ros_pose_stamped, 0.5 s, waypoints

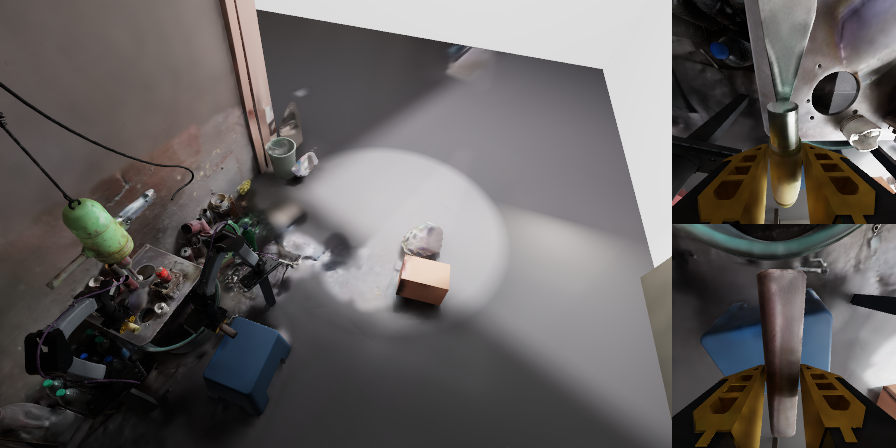R -91 -63 30, -2 0 -100, 22 -97 0, 30. L 163 201 90, -6 -2 -100, 34 -94 0, 29. Camera -842 3 1418, 43 -46 -78, -74 -68 0
right_pose: {position: {x: -0.0906, y: -0.0627, z: 0.0295}, orientation: {x: 0.994, y: 0.113, z: -0.008, w: 0.000}}
right_gripper: {position: 0.0296}
left_pose: {position: {x: 0.1633, y: 0.2013, z: 0.0898}, orientation: {x: 0.985, y: 0.171, z: -0.030, w: 0.003}}
left_gripper: {position: 0.0288}

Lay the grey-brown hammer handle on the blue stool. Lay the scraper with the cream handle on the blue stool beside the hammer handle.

right_pose: {position: {x: -0.1528, y: -0.0296, z: 0.0252}, orientation: {x: 0.985, y: 0.171, z: -0.005, w: 0.012}}
right_gripper: {position: 0.0004}
left_gripper: {position: 0.0000}
